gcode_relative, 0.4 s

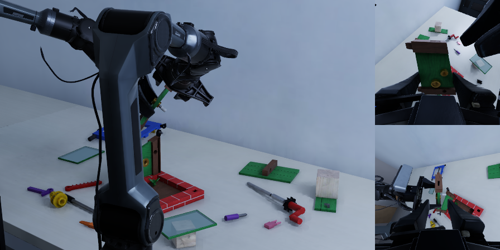R 357 -72 263, 43 75 -51, 43 -66 -61, 43. L 375 2 204, 37 -56 -74, -83 -55 0, 76. Camera -577 -894 577, 73 61 -31, 64 -77 0

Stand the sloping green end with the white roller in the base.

T1 G91 G1 X0.0 Y0.0 Z0.0 A0.0 B0.0 C0.0 S43.6
T2 G91 G1 X0.4 Y-0.3 Z-0.2 A0.0 B0.0 C0.0 S34.8
